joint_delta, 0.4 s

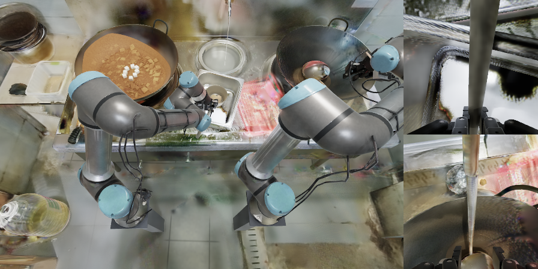R joints 34 -78 82 -99 -74 -44, 510 -687 320, 27 10 -96, 16 98 15, 42. L joints 46 -65 111 -156 -101 -42, 510 -73 63, 10 -36 -93, 9 93 -35, 15. Camera -169 -5 1086, 46 -1 -89, -2 -100 1

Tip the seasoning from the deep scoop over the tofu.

R500500500499500500501 L503428464605499500485
